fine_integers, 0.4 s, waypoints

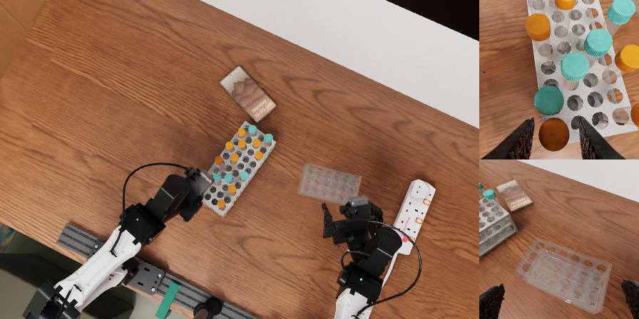R 383 -182 185, 68 52 -52, 60 -80 -1, 89. L 268 158 134, 60 -24 -77, -33 -94 3, 33. Camera 159 -11 1470, 16 8 -98, 44 -90 0
38259,-18169,18477,-23581,-7835,-13280,8860,26814,15782,13437,27847,-4595,10057,3332

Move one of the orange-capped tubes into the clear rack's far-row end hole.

38275,-18191,18501,-23581,-7834,-13285,8314,26809,15799,13230,27903,-4596,9954,2788
